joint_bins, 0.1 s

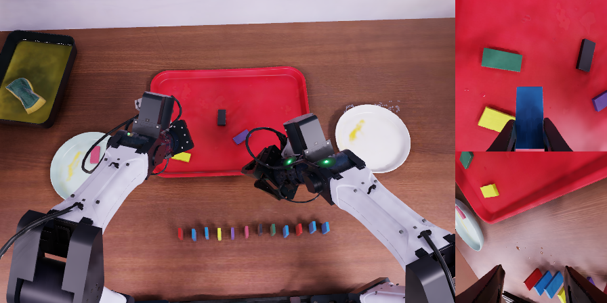R joints 22 86 50 -26 -32 62, 277 -36 108, 16 64 -75, -46 -63 -63, 41. L joints -16 97 60 -23 5 -33, 384 125 85, 46 -22 -86, 18 -92 34, 19. Camera 27 28 902, 36 -1 -93, -4 -100 0

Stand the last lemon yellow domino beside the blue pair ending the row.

132 133 132 133 130 118 106 130 124 127 120 132 120 35
